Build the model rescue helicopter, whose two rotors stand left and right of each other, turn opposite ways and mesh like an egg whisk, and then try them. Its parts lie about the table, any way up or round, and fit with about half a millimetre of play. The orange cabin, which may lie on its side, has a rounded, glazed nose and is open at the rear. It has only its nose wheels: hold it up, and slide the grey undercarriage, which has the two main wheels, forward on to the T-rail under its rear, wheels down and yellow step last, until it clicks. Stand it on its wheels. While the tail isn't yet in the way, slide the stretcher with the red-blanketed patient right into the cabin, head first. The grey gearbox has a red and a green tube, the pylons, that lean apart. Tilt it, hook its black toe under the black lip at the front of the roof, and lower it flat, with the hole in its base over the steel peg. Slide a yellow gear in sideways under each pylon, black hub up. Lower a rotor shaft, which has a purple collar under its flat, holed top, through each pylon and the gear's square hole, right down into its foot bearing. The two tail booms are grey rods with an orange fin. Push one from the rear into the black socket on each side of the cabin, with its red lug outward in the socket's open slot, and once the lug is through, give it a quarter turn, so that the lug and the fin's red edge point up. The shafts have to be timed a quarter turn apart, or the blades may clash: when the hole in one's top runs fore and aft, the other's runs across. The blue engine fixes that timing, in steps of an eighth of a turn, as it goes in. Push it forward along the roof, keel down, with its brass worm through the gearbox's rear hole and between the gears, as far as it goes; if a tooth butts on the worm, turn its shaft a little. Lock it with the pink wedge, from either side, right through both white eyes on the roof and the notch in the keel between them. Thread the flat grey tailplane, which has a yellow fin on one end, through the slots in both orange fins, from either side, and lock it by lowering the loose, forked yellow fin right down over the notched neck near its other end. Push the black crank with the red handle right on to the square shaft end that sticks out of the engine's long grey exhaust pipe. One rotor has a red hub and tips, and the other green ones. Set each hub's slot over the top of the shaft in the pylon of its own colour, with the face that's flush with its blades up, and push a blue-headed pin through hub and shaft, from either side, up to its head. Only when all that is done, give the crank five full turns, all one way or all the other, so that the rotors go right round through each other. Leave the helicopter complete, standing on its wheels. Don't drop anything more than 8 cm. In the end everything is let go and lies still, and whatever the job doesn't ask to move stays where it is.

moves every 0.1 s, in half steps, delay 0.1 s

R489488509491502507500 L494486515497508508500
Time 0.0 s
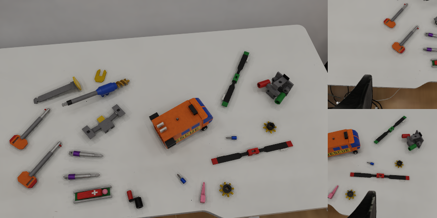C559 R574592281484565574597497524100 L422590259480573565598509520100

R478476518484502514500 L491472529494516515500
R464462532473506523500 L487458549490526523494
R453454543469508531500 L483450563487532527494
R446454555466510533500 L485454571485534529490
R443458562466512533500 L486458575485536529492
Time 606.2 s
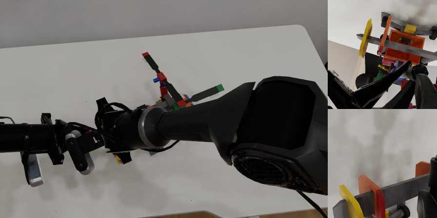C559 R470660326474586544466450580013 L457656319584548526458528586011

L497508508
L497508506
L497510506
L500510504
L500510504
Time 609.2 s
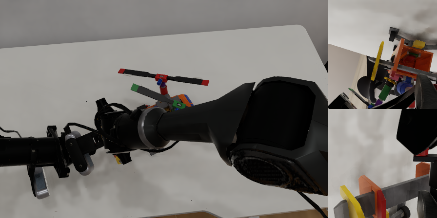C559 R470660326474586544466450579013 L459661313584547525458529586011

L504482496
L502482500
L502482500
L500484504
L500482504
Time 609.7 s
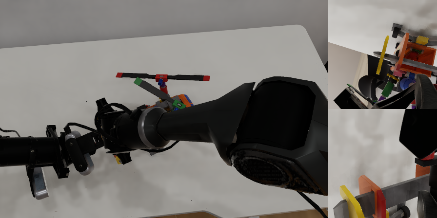C559 R470660326474586544466450579013 L460659313584547525458528586011

L497482506
L497482508
L495484510
L495484512
L493486511
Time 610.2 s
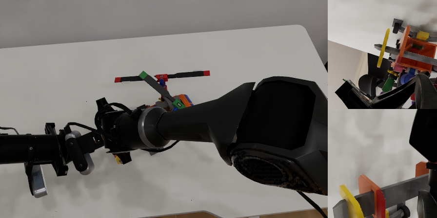C559 R470660326474586544466450579013 L460657313584547525458530586011

L493486513
L492488515
L492488517
L492490515
L493490513
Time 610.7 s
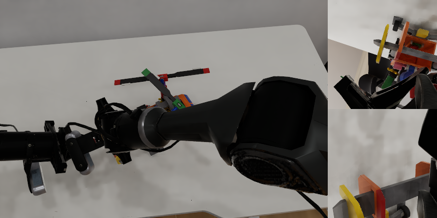C559 R470660326474586544466450579013 L459656314585547524459530586011

L495492514504498504490
L495492514504496504490
L495492512504498502490
L493494511504498502490
L495496510
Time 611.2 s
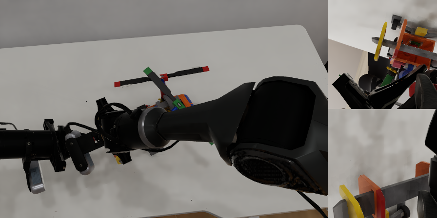C559 R470660326474586544466450579013 L459655315585547525458529586011

L497498506
hold
hold
hold
hold
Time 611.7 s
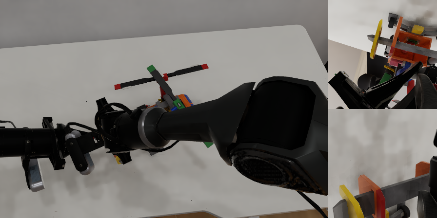C559 R470660326474586544466450579013 L458655315584548525458528586011

hold
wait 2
L498502504
L495502508
L495502510
L495502510
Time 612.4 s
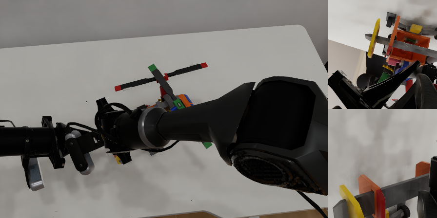C559 R470660326474586544466450579013 L458655317584548526457528586011

L497502508
L499502506
L499504506
L499506506
L499506506
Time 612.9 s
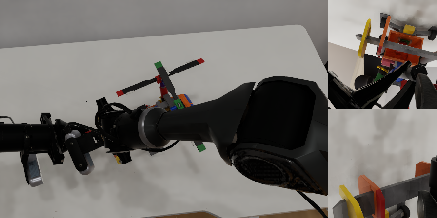C559 R470660326474586544466450580013 L457656319583549526457527586011

L499508506
L499508506
L499510506
L500510504
L502510504
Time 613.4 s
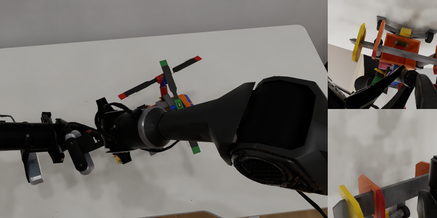C559 R470660326474586544466450580013 L456658320583549526457527586011

L502510502
L502512502
L502512500
L502512500
L504514498
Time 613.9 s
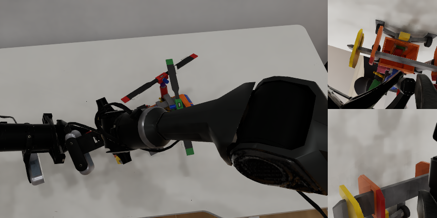C559 R470660326474586544466450580013 L456660320583549525458528586011

L504514496
L505514494
L505514492
L507514491
L507514489
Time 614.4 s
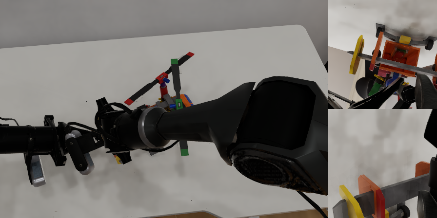C559 R470660326474586544466450580013 L456661319584548525458526587011

L507512487
L508512485
L508512483
L510512481
L510510479
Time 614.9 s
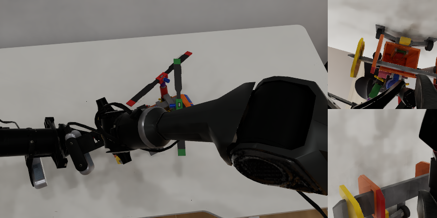C559 R470660326474586544466450580013 L457662319583548527457526587011

L510508479
L512508477
L513506475
L515504473
L515500471
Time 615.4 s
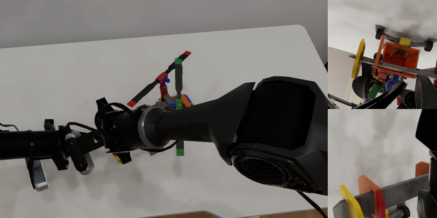C559 R470660326474586544466450579013 L457662318583548529455527585011

L517496474498506498490
L517492476500506498490
L516488480500506496490
L514484483502506496490
L512480485
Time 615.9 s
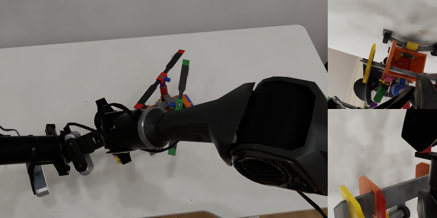C559 R470660326474586544466450579013 L458662315583549527456528585011

L511478487500504496490
L509476491
L509476495
L504478496
L502480498
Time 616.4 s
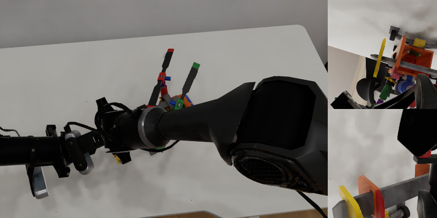C559 R470660326474586544467449580013 L459660313583549525457528586011

L502482502
L502480504
L502484504
L502486504
L502490504
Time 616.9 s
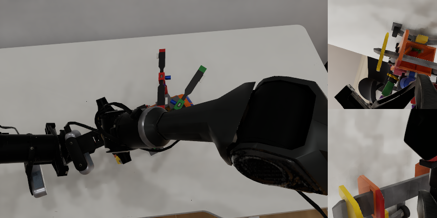C559 R470660326474586544467449580013 L459658313584549524458528586011

L502490504
L502492504
L502492504
L500492502
L500496502
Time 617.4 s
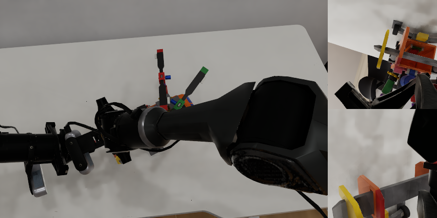C559 R470660326474586544467449580013 L460657313584548525458529586011

hold
hold
hold
hold
hold
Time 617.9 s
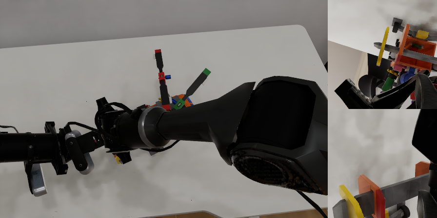C559 R470660326474586544467449580013 L460657313584548525458529586011

L500496504
L497494506
L497492508
L495490510
L495492510
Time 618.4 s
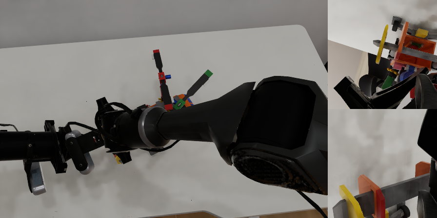C559 R470660326474586544467450580013 L459656315584547525458529586011

L495494510
L497498508
L498500504
L498500502
L498500502
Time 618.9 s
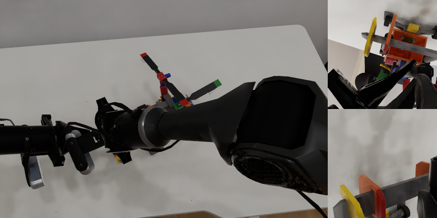C559 R470660326474586544466450580013 L458655317584548526457528586011

L500500504
L500502504
L499502506
L499504506
L497506508
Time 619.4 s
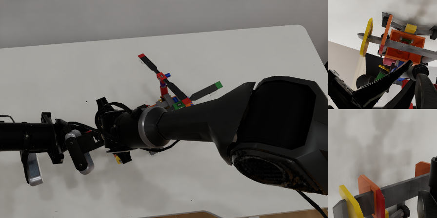C559 R470660326474586544467449580013 L457655319584548525458528586011

L497508508
L497508506
L499508506
L499510506
L499512506
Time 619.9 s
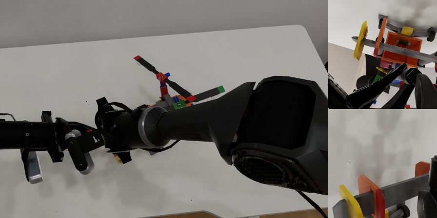C559 R470660326474586544467449580013 L456657320584549525458528587011

L500512504
L500512502
L500512502
L502514502
L502516498
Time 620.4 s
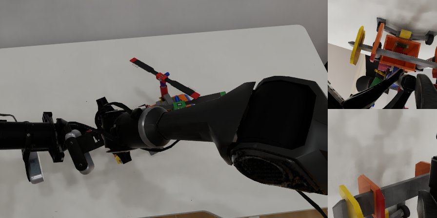C559 R470660326474586544467449580013 L456659320584548524459528587011

L502518496
L503516494
L505518492
L505516492
L507516489
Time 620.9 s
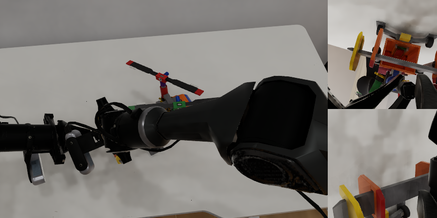C559 R470660326474586544467450580013 L456661320584548525459527587011

L507516487
L508516485
L508516483
L508516481
L508514479
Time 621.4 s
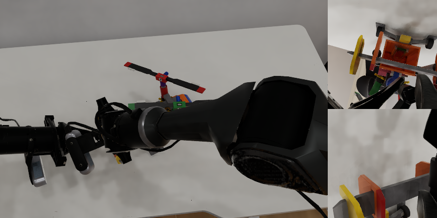C559 R470660326474586544467450580013 L457661320584547526458526587011

L510512477
L513510475
L513510473
L513508471
L515506471
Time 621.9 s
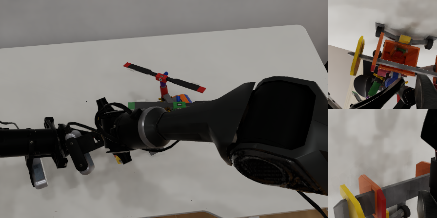C559 R471660326475586544466450579013 L457662319583547528456526586011

L515502469
L515500467496504500490
L517496468496506500490
L517492470498506500490
R500498504 L519488470498508500490
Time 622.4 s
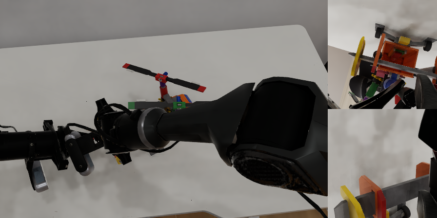C559 R470660326474586544466450579013 L457662318582548530453527584011

R502500504 L521488468498508498490
R502498504 L521490468496510496490
R500498504 L524494466496510496490
L524496466494510495490
L524498466494510495490
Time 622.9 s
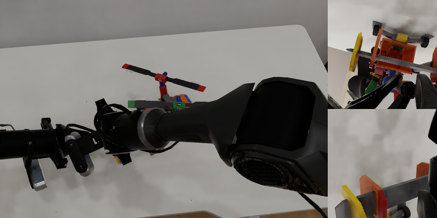C559 R470660326475586544465450579013 L456660319581549531453525584011

L524498466494510495490
L524498464494510495490
L521500468494510495490
R498498504 L521500470496508496490
R497498506 L519500474496508496490
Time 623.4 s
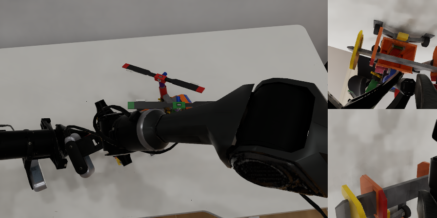C559 R471660325475587544464450579013 L456660318582549531452527584011

R497498506 L516500478498508498490
R497498506 L516500478498510498490
R497498506 L516502478498510498490
R497498506 L516502478498510498490
R495498506 L516502478498510498490
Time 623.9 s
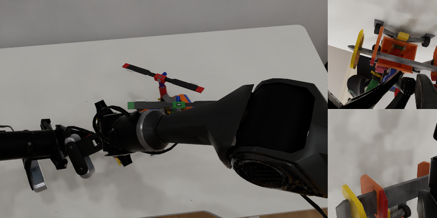C559 R471660325476587544464450579013 L456659318582549531452527584011

R497498506 L516502478498510498490
R497498506 L516502478498510498490
R497498506 L516502478498510498490
R497498506 L516502478498510498490
R497498506 L516502478498510498490
R495498506 L514502485498510498490
R497498506 L511502491498510498490
R497498506 L506500497500510498490
R495498506 L504500502500510498490
R497498506 L504500502500508498490
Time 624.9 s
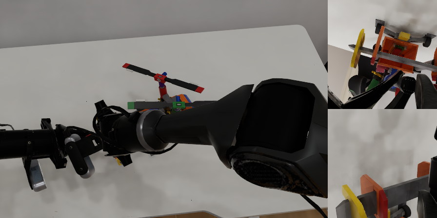C559 R471660325476587544464450579013 L456659318582549529454528584011

R497498506 L502502504500506498490
R498498504 L499502508
R498498504 L497502510
R496500502 L495504514
L492506517
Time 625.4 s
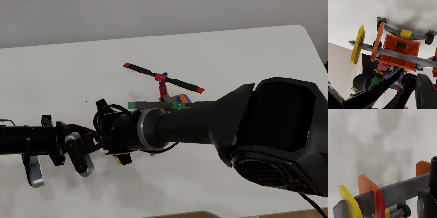C559 R471660325475586544465450579013 L456658319584548527457528586011

L490506517
L492508515
L493508513
L493508513
L493508511
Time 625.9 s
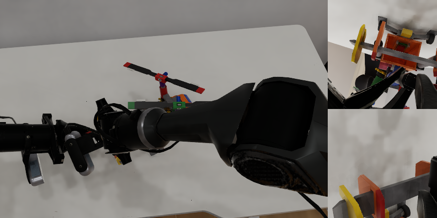C559 R471660326475586544466450580013 L456658319584548525458529586011

L493508511
L493506511
L493504509
L495502508
L495500508
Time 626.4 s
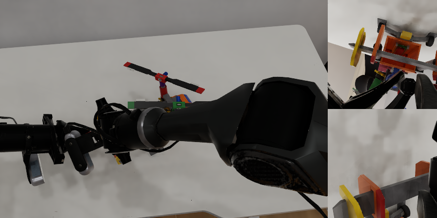C559 R470660326475586544467450580013 L456659320584548525458529586011

L495498508
L495498506
L495498506
L495500506
L498500504
L498500504
L498500504
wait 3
L498502502
L498504502
L498506502
L500508500
L500508500
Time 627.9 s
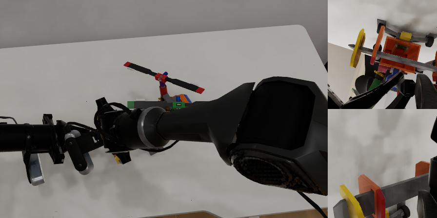C559 R470660326475586544467450580013 L456660320584548525458529586011

L500508500
L500508498
L500510496
L500510496
L502510496
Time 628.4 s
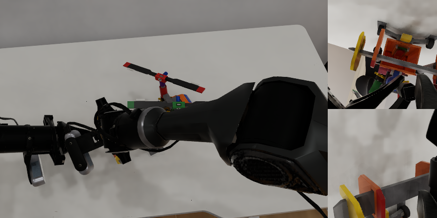C559 R470660326475586544467450580013 L456661319585547525459529586011

L503510494
L503510494
L503510492
L503510492
L503510490
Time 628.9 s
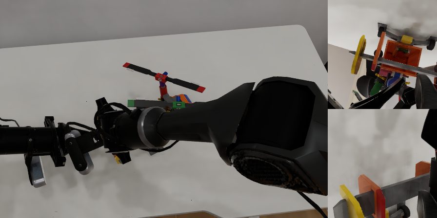C559 R470660326475586544467450580013 L456661319585547525459528587011

L505510490
L505510488
L505510488
L505510488
L505508488
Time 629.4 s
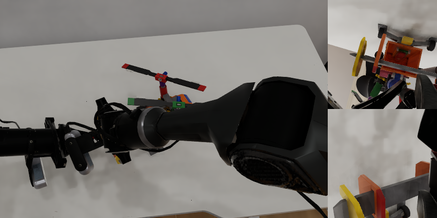C559 R470660326475586544467450580013 L457662319584547526458527587011

L507508487
L508508485
L508508485
L508506485
L510506483
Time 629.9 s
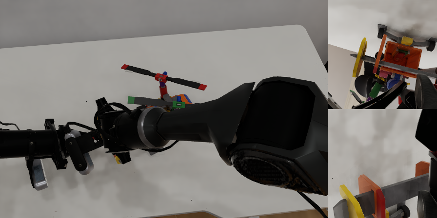C559 R470660326475586544467450580013 L457662318584547527457528586011

L510504481
L510504481
L510502481
L508500485
L507500487
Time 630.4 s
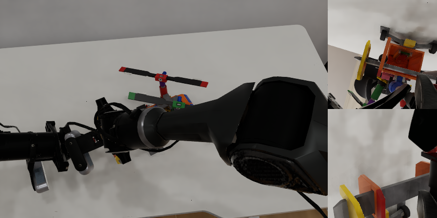C559 R470660326475586544467450580013 L458663317584547526457528586011

L505500490
L505500490
L505498492
L502498496
hold
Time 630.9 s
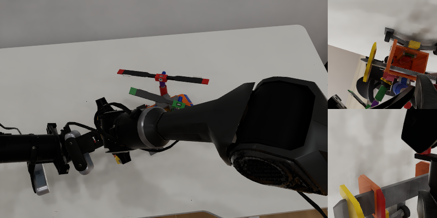C559 R470660326475586544467450580013 L458663315584547525458529586011

hold
hold
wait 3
L500500500
L502498496
L503496494
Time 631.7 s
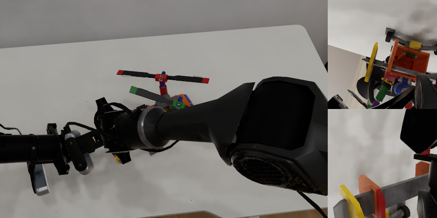C559 R470660326475586544467450580013 L458662315584548525458529586011

L503496494
L502494496
L502494496
L502494496
L502492498
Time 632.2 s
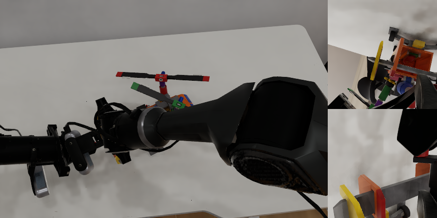C559 R470660326475586544467450580013 L459661314584548525458529586011

L500492498
L500492498
L500492500
L500492500
L500490500
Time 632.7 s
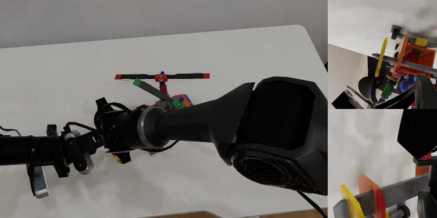C559 R470660326475586544467450580013 L460660313584548525458528586011

L500490502
L500490502
L498490504
L498490504
L498490504
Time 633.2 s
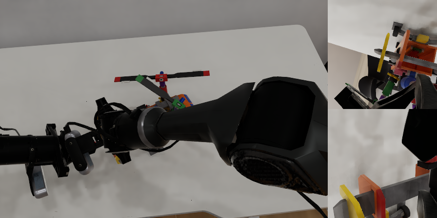C559 R470660326475586544467450580013 L460658313584548525458528586011

L498490504
L495490506
L495490506
L495492508
L495492508
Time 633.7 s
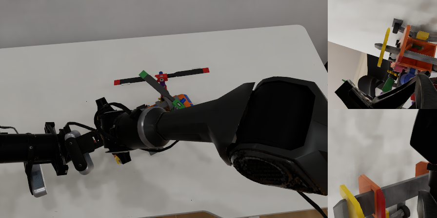C559 R470660326475586544467450580013 L459657313584548525457529586011

L495492510
L493492509
L493492511
L493492513
L493492513
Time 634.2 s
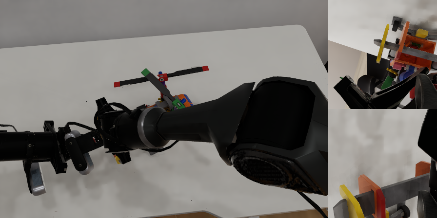C559 R470660326475586544467450580013 L459656314584548525458529586011

L491494513
L490494515
L490496515
L490496517
L490496517
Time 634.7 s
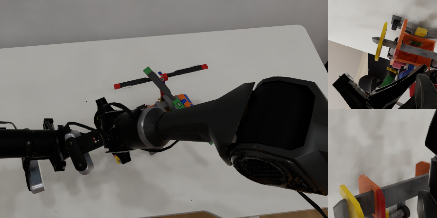C559 R470660326475586544467450580013 L459655315584548524459529586011

L488496519
L488498519
L488500519
L490502515
L493504513
